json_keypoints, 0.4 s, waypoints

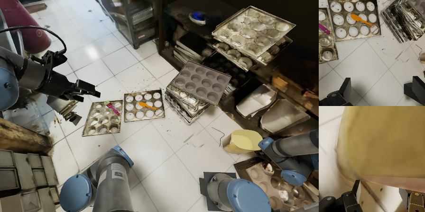R 258 -624 71, 41 38 -83, 90 0 44, 59. L 331 284 561, 17 -40 -90, 0 -91 41, 88. Camera 76 1 1005, 45 2 -89, 3 -100 -1
{"right": {"points": [209.2, -669.3, 171.3, 222.7, -624.0, 54.2, 293.5, -624.2, 88.8]}, "left": {"points": [310.5, 331.6, 669.6, 330.8, 234.5, 583.3, 330.4, 332.8, 539.6]}}

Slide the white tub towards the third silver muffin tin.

{"right": {"points": [218.3, -608.8, 169.3, 226.9, -557.6, 54.1, 298.7, -555.5, 87.7]}, "left": {"points": [310.7, 331.6, 669.8, 330.8, 234.3, 583.6, 330.5, 332.6, 539.8]}}
